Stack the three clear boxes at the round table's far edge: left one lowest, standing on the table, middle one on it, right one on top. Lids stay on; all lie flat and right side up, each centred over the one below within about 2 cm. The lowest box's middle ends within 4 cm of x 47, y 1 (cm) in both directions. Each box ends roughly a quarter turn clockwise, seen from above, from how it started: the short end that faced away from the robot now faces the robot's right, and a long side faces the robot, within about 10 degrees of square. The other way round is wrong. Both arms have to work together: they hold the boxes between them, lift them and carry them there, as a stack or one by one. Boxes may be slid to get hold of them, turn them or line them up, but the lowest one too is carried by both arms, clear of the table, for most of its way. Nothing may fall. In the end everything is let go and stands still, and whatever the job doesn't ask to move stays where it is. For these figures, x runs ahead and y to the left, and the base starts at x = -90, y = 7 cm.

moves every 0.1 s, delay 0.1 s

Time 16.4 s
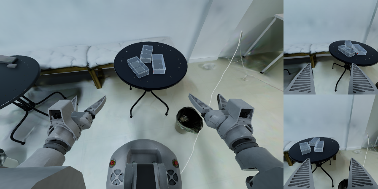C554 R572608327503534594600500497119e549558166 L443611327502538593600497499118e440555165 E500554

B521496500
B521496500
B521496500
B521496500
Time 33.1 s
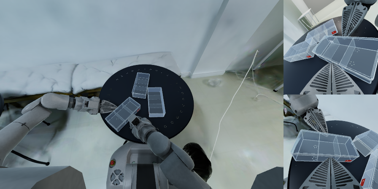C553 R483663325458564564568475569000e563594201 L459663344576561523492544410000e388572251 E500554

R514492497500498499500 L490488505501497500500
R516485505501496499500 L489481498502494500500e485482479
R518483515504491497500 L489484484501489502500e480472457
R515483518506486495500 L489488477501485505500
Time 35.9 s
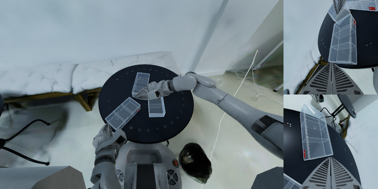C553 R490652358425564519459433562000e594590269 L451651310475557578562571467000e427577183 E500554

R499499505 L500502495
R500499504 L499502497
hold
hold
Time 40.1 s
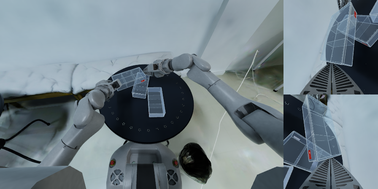C553 R503639404442564550489433573000e581590281 L451639379500558581548571449000e411594239 E500554

R499496520499504502500 L521495536501507499500
R499496520499505502500 L522495536501508498500
R498496520500505502500 L521495536501508498500
R497497519500504502500 L521495535501507499500
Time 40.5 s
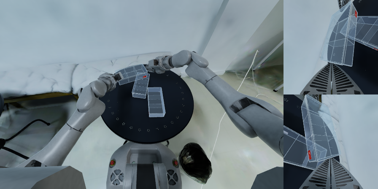C553 R507639414447564555495433574000e578588285 L453640392505558581545571446000e411594251 E500554

R497497518500504502500 L521496535501507498500
R498498519500504502500 L522496535501508498500
R497498518500504502500 L521495536501508498500
R497498518500504502500 L521495536501508498500
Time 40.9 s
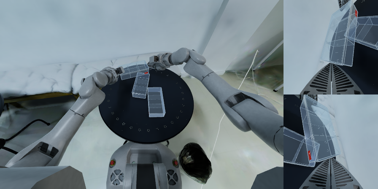C553 R511639423452564560502433574000e574586289 L456641406511558581542571443000e412592262 E500554

R497499518500505502500 L522495535501508499500
R497499518500505501500 L523495535501507499500
R496500517500505501500 L523495535501507498500
R496500517500505502500 L523495535501508498500
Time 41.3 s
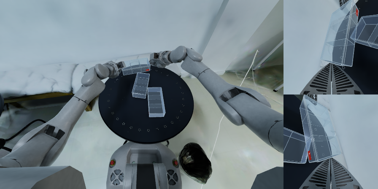C553 R515640432458564564509432573000e569584293 L459642420516558580538571440000e414588274 E500554

R497502516500506502500 L524496534502509498500
R497503515500506502500 L525497534502509498500
R498507512499506502500 L526501532501509498500
R500509511500506502500 L528502531501509498500
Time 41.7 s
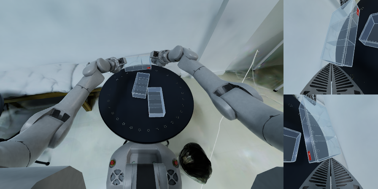C553 R520643439465564569517432572000e564581296 L462645433522558578533571438000e417582285 E500554

R499514505500505502500 L528506522502507498500
R498517499500503501500 L527508513502506498500
R496515497500502501500 L526508506501505498500
R493515495 L523506503501504498500
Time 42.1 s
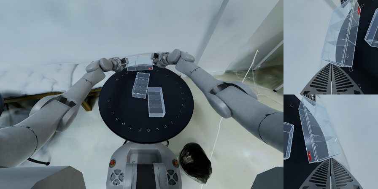C553 R524648442471563572523432569000e560580297 L466651440526558577529572436000e422577295 E500554

R491514494 L521505500501504498500
R489511493 L519503499501503498500
R488508494 L518501499501503498500
R488507495 L517500499500503498500
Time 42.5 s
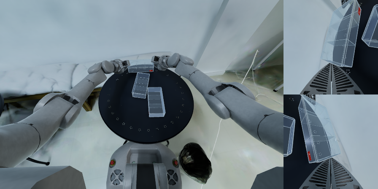C553 R526653442472563572524432569000e559581297 L468655441527558577528572436000e424576297 E500554

R487506495 L517499500501503498500
R486502496 L516497501501503498500
R486501497500499503500 L516497500501503498500
R485502497500498503500 L515498500501502498500
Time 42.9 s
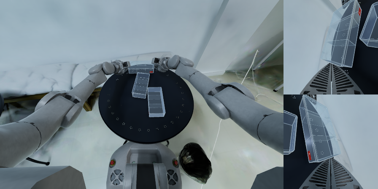C553 R526656441472564572524432569000e559581296 L468657441528558577528572436000e425575298 E500554

R486504496500498502500 L516499499501502498500
R486501498 L516498500501503498500
R486499498500498502500 L516497500500503498500
R486497499500498503500 L516494500500503498500
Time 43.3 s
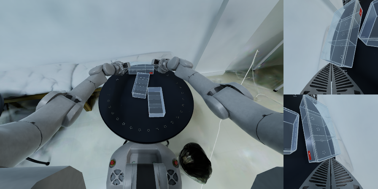C553 R526658440473564572524432569000e558581297 L469659440528558577528572436000e426575298 E500554

R485496499500498503500 L515493500501503498500
R485495499501498502500 L515494500501502498500
R485494499501498502500 L515494500501502498500
R485495499500498502500 L515494499501503498500
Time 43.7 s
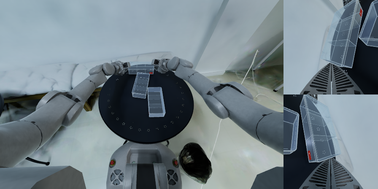C553 R526658441473564572524432569000e558581297 L468659441528558577528572436000e426575298 E500554

R486497498500498502500 L516495499501503498500
R486497498500498502500 L516495499501503498500
R486500498500498502500 L516499499500503498500
R486504498500498502500 L516503499500503498500
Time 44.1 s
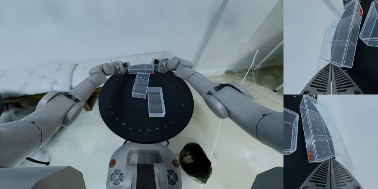C553 R526659441473564572525433570000e558581297 L468659441528558577528572436000e426574299 E500554

R488503499501498502500 L514501501
R489502500 L512500501501502498500
R495501500500499502500 L505499501501501499500
R501500500500500501500 L499499501500500499500
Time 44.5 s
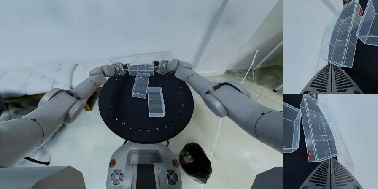C553 R527661440473564572524432570000e556580298 L469662440528558577528572436000e427573300 E500554

R506498500 L494497500
R511497500 L489496500
R514498491499500501500 L488493493
R514498483498500502500 L490490485
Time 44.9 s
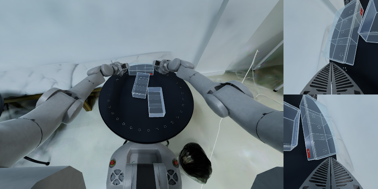C553 R528660440471563572524432570000e559581297 L466660440529557577528571436000e425574299 E500554

R515500474495500504500 L492492475498502500500
R513500469492499506500 L495493469496505500500
R507499467490498508500 L500493469496506499500
R503499467488497510500 L504493470496506499500
